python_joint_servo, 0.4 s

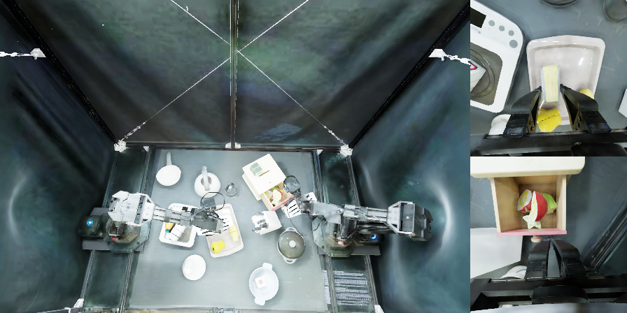R joints -18 -28 63 -25 37 59, 116 -266 66, 35 24 -91, 52 -85 -2, 0. L joints -3 20 13 11 61 -117, 10 74 28, 17 7 -98, 31 -95 -1, 37. Camera -219 -10 1237, 44 0 -90, 2 -100 1
right.servo_j([-0.317, -0.491, 1.100, -0.428, 0.639, 1.027])
right.gripper.move(0.000)
left.servo_j([-0.051, 0.356, 0.223, 0.187, 1.067, -2.043])
left.gripper.move(0.037)

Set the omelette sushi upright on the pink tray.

right.servo_j([-0.321, -0.478, 1.106, -0.427, 0.642, 1.025])
left.servo_j([-0.050, 0.361, 0.220, 0.188, 1.073, -2.049])
left.gripper.move(0.000)
